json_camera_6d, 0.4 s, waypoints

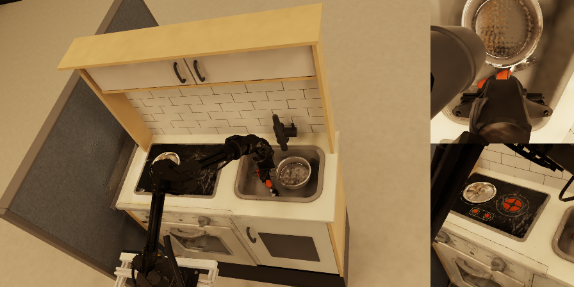R 147 87 1114, 32 56 76, -7 81 -58, 21. Camera 931, -32 -57 -75
{"arm": {"position": [0.147, 0.087, 1.114], "rotation": [0.946, -0.133, -0.294, -0.065, 0.815, -0.576], "gripper": 0.021}}

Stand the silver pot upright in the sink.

{"arm": {"position": [0.156, 0.098, 1.125], "rotation": [0.945, -0.134, -0.299, -0.066, 0.817, -0.573], "gripper": 0.000}}
